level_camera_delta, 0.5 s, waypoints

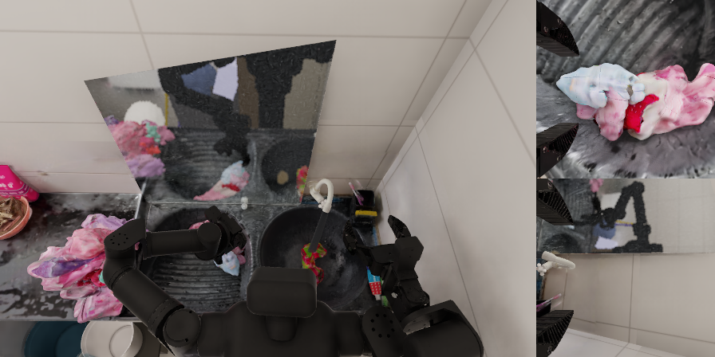R 277 782 372, -13 28 95, 99 -1 14, 105. L -123 1265 436, -6 100 -5, 76 8 64, 87. Camera 1264, 2 85 53, 100 -2 0

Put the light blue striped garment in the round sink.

L494504499499498501499
